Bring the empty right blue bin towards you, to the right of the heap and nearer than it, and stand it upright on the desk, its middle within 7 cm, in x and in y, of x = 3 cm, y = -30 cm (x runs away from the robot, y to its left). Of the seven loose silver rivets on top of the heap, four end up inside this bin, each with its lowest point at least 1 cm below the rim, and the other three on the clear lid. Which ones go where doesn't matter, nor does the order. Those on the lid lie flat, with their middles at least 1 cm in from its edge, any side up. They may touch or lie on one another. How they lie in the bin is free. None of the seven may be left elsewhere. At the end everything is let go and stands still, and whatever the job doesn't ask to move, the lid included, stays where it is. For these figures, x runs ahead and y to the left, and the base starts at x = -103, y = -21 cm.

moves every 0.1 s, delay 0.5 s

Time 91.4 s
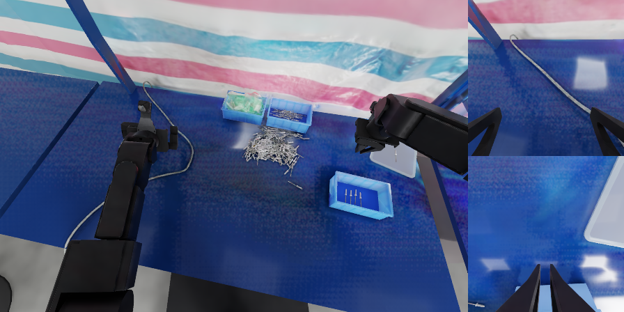C560 R590634329500600498595499470011e623558268 L442628348494552585599513499099e434608229

R471493505501497501500
R471493504
R461493506
R467493504502497501500
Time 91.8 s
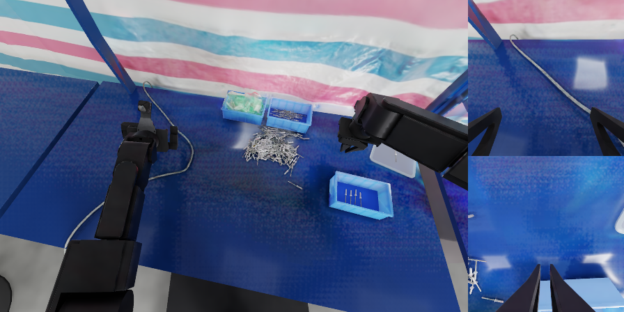C560 R579634330501600499595499470011e618561272 L442628348494552585599513499099e434608229

R471493504502497501500
R470493505e483496518
R463493505e477496521
R458492506502497500500
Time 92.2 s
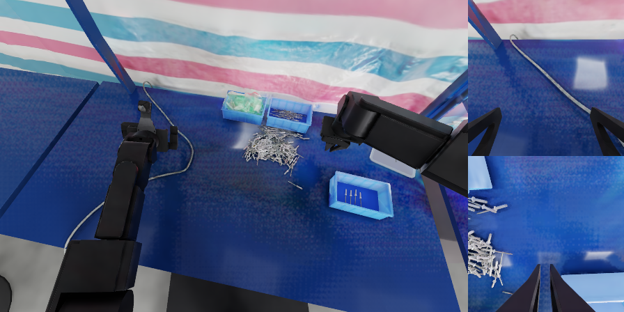C560 R567633330501600498595499470011e612563277 L442628348494552585599513499099e434608229

R465494505
R476496504
R483498505
R488501506
